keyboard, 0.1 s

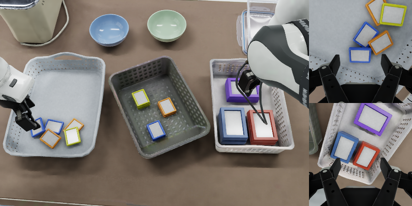R 269 688 423, 1 100 0, 91 0 40, 77. L -351 787 390, 13 99 -2, 39 -7 -92, 75. Camera 858, -1 88 48, 100 1 0

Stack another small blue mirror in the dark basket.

L> f3
